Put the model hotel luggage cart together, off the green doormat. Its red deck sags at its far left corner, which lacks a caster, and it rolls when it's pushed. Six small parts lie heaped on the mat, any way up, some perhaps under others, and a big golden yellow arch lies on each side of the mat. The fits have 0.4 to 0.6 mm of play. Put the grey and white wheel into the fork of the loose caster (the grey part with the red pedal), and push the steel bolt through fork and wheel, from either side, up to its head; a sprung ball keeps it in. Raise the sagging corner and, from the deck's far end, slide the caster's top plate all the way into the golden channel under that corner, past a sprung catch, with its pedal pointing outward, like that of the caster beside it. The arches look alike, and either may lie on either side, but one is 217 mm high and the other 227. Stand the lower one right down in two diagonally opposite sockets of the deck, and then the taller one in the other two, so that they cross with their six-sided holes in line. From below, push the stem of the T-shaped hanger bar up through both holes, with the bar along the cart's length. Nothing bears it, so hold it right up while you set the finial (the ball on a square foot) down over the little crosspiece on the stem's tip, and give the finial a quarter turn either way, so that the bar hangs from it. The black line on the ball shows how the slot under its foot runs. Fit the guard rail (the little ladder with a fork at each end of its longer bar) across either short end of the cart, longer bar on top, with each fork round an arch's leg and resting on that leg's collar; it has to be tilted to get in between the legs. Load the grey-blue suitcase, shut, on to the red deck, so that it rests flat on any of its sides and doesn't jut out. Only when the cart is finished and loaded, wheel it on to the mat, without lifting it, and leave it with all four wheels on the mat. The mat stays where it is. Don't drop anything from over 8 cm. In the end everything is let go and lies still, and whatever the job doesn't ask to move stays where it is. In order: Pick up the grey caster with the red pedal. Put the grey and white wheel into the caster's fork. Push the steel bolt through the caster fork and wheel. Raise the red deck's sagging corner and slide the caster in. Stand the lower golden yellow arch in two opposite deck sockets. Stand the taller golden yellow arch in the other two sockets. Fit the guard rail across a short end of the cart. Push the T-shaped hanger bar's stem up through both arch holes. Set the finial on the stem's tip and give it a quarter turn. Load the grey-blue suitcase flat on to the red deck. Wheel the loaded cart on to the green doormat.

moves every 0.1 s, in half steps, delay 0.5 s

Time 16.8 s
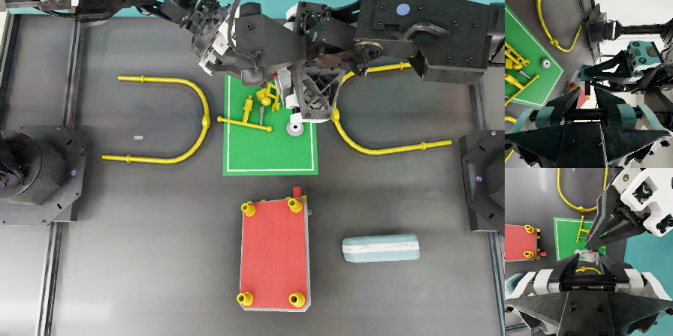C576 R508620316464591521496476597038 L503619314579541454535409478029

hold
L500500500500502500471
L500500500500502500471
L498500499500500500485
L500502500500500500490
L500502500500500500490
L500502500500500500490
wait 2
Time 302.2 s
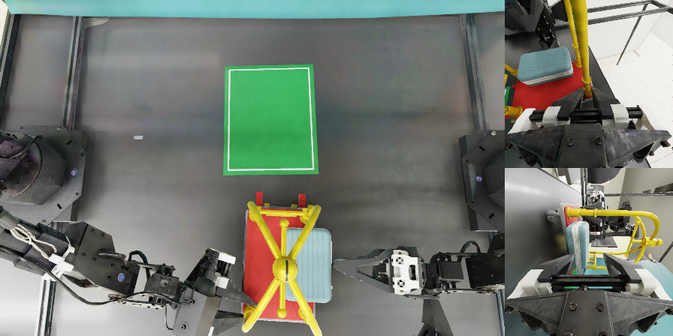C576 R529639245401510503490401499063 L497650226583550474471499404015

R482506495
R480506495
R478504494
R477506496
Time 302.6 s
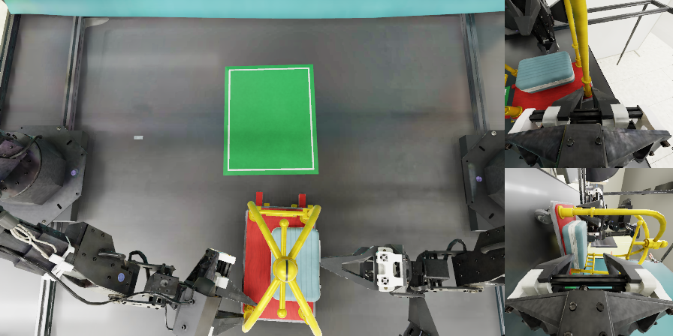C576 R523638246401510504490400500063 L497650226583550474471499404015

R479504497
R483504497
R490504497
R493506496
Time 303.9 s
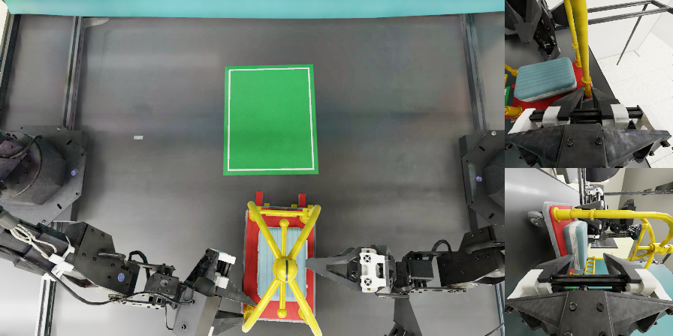C576 R518639245401510503490401500063 L497650226583550474471499404015

R531494499
R559488497
R559488494
R545492486485504503500
R531498486472512505500
R523504481465516505500
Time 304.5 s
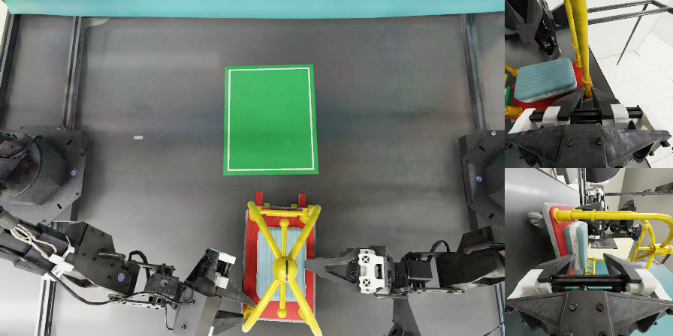C576 R518639246401510504490400500063 L497650226583550474471499404015

R512508475463516504500
R504508477462518506494
R502508476462518506494
R500508475462518506494
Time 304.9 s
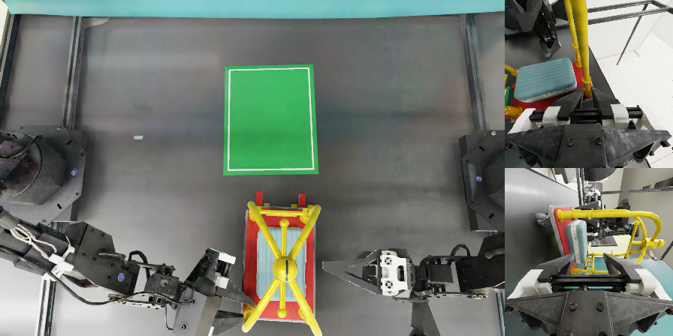C576 R525637244401509506491400505063 L497650226583550474471499404015

R501508473459516507500
R503508474459518507500
R503508474460518505500
R501506473462518506495
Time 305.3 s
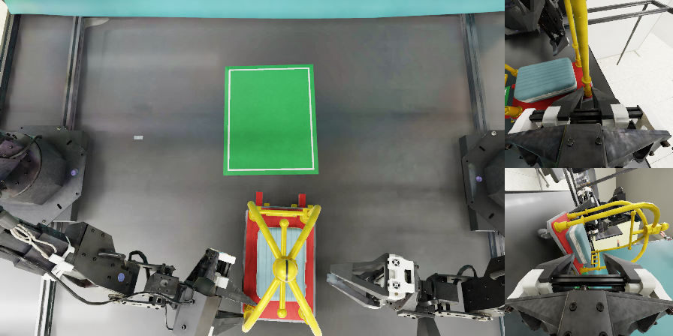C576 R527638241401508515497404528059 L497650226583550474471499404015

R501506473462516506495
R503508474461516508495
R502508471459516507500
R502508471459516507500
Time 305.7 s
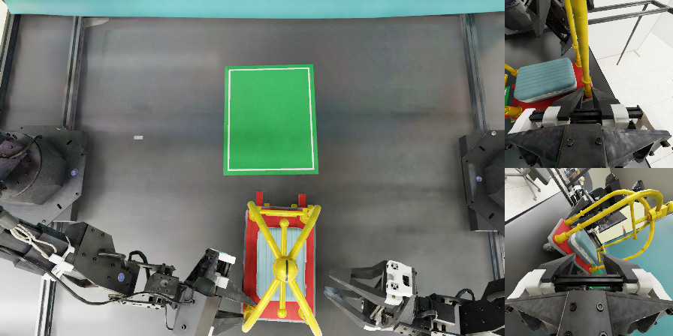C576 R526639238404509525505414550055 L497650226583550474471499404015

R502506471460518505500
R502506471460518505495
R502506471459516507495
R502508469461516508495
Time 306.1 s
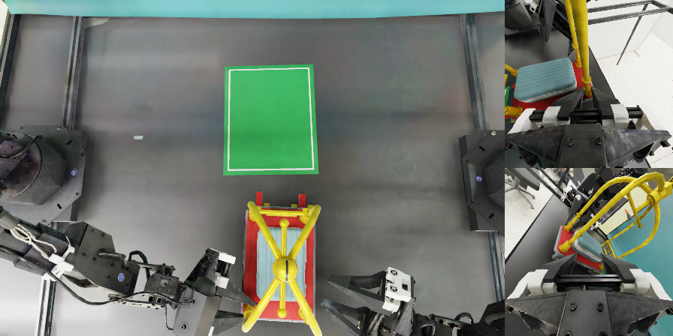C576 R526641234407512534516428568050 L497650226583550474471499404015

R502508469461516508500
R503506467460516505500
R502504469460516505500
R502504476475508504500
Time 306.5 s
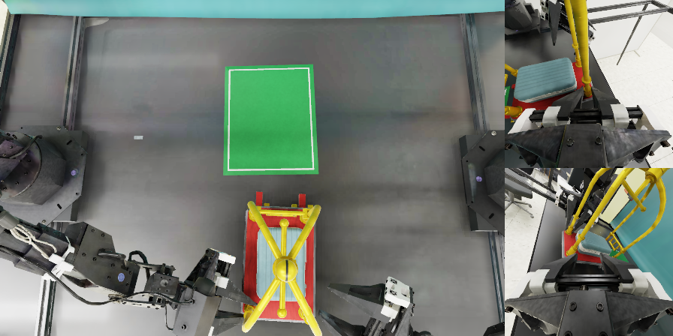C576 R525642231411518543529450582045 L497650226583550474471499404015

R503502479476506505495
R502504476475508504500
R503502474475508504500
R503502474472508505500
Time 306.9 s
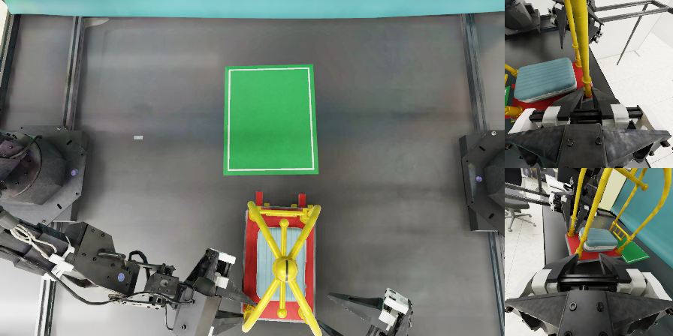C576 R525643228415524548540469586042 L497650226583550474471499404015

R502502471469510506500
R500502475475508504500
R502500480485504503500
R503498486493498501500
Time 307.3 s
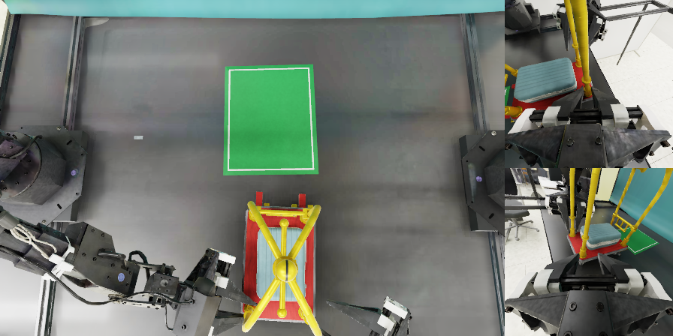C576 R524645225419530550548485587038 L497650226583550474471499404015

R502496488
R502496488
R501494489
R501494489
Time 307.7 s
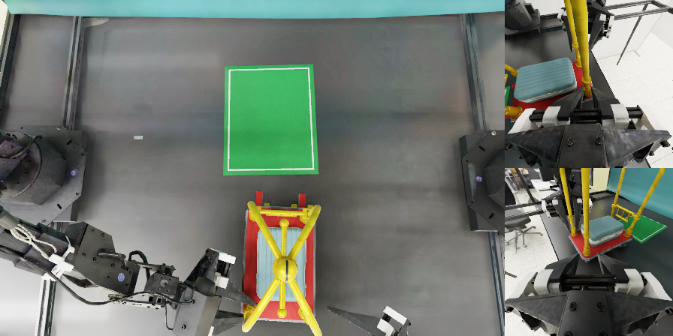C576 R524646223421535551554498584038 L497650226583550474471499404015

R503494490
R502494492
R500494496
R498494499
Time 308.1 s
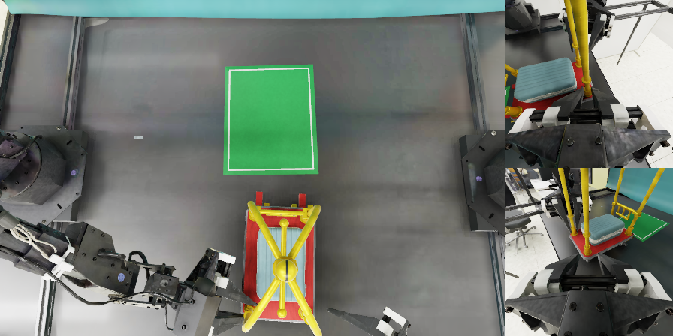C576 R524646223421536551554499584038 L497650226583550474471499404015

R500494500
R500494500
hold
hold
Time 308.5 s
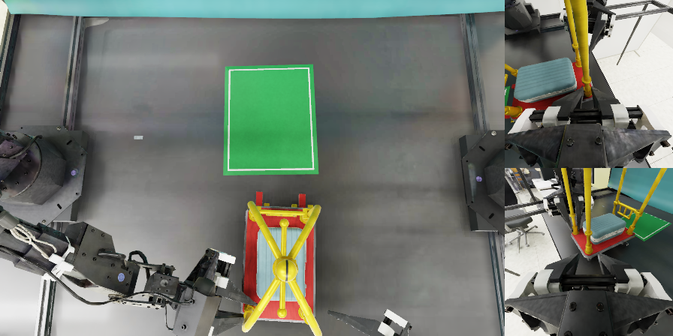C576 R525646222421536549553499585038 L497650226583550474471499404015

hold
hold
hold
hold
hold
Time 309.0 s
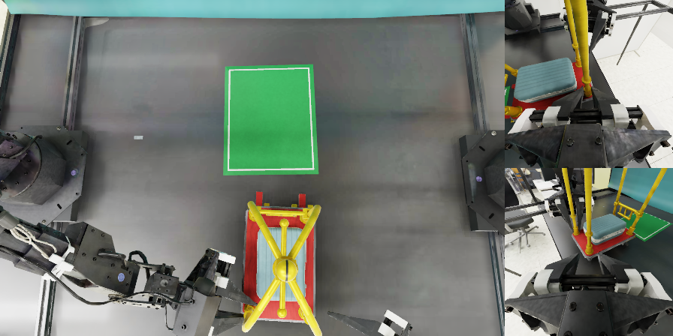C576 R525645221420536549552500585038 L497650226583550474471499404015

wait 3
R488506509
R478510515
R472514521502502501500
R476514523
R480516519
R482520515
R482520515
R481520517
R481520517
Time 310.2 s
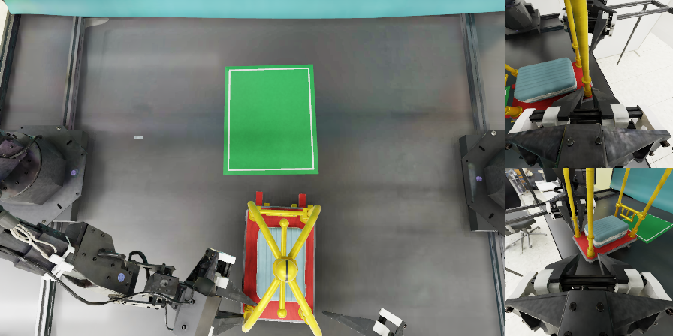C576 R522645222420535548552501586038 L497650226583550474471499404015

R481522517
R486518513
R490516510
R494514506
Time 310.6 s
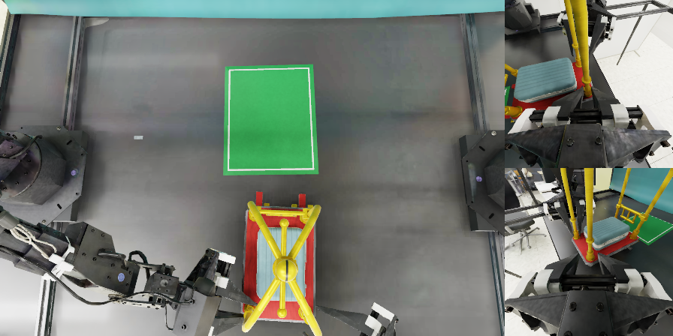C576 R520646224420535548552501586038 L497650226583550474471499404015

R494514506
R494514506
R495510504
R496506502
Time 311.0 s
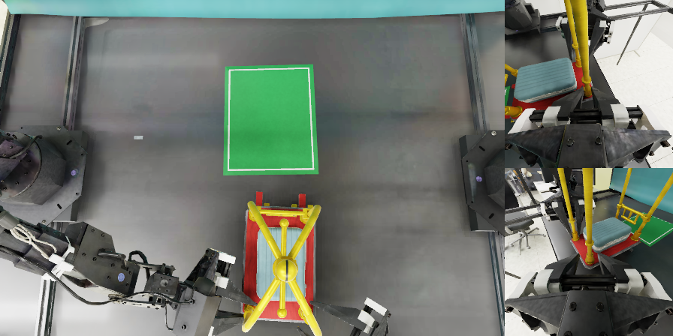C576 R518647225420535549552500586038 L497650226583550474471499404015

hold
hold
hold
hold
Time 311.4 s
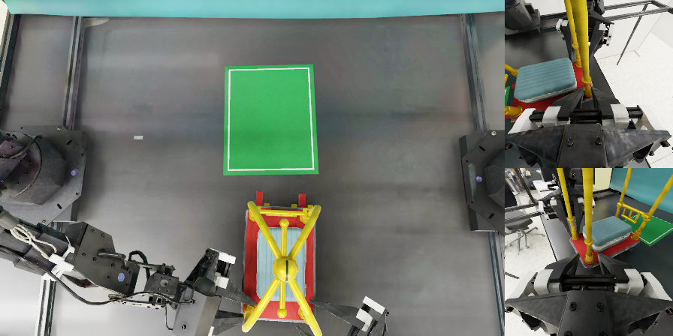C576 R517648226420535549552500585038 L497650226583550474471499404015

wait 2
R500500500500500500462
R500500500500500500462
R500500500500500500476
R500500500500500500486
R500500500500500500486
